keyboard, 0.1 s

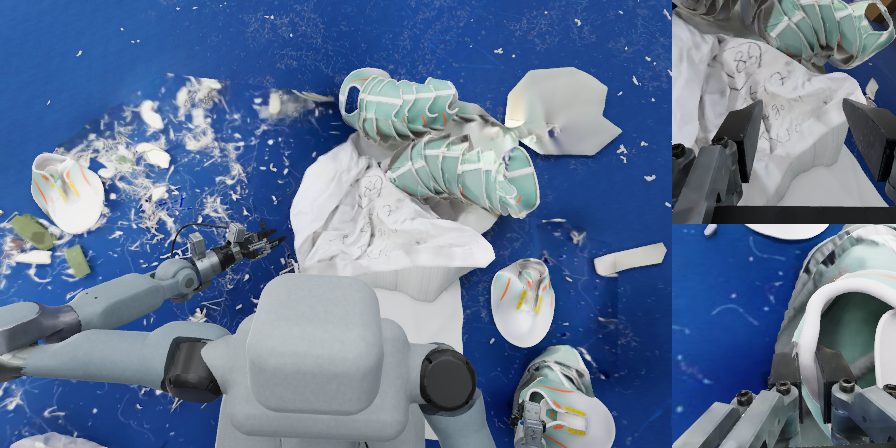R 586 1397 -77, 35 79 51, 94 -30 -18, 9. L -152 1135 372, 79 35 50, 60 -57 -56, 52. Camera 1517, 1 94 33, 100 -1 0

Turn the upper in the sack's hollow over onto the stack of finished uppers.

R> w1 z27
